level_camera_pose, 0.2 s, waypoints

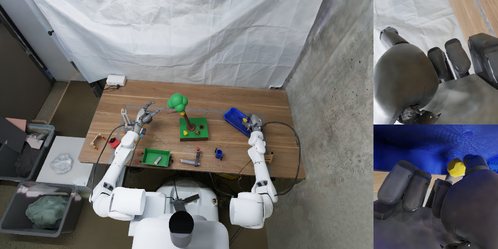R 440 1260 795, -33 82 47, -72 9 -69, 26, tips -28 -149 234, -27 -183 235, -7 -141 131, 15 -145 126, 32 -145 125. L -173 1099 778, 92 -4 38, -33 42 84, 95, tips -60 109 237, -62 219 236, -17 134 146, 1 139 144, 16 149 121. Camera 1299, 2 86 51, 100 -2 0
R610815449467582547428509431026t500500500i500500500m500500500r500500500l500500500 L457775445592496538467542584095t500500500i500500500m500500500r500500500l500500500

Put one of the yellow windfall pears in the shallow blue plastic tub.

R610817449466582547428509431017 L457775445592497538467542584095
